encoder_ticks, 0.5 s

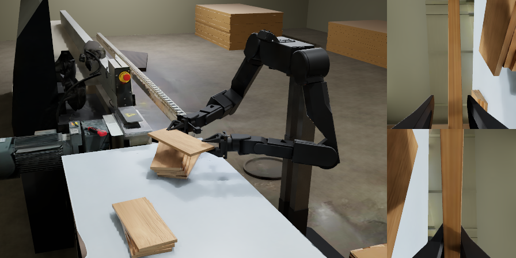R joints -14 28 38 -92 59 -3 7, 492 -119 141, 89 45 -1, 1 0 100, 11. L joints -3 -21 -29 107 -74 -4 -15, 411 105 145, 95 -30 0, 0 1 -100, 36. Camera 1046 1679 835, -33 -88 -34, -94 35 0
1888,2366,2479,1001,2720,2016,2126,11,2012,1814,1719,3269,1205,1998,1872,36

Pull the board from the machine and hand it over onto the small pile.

1888,2367,2479,1000,2718,2013,2126,0,2014,1820,1719,3262,1205,2000,1872,0
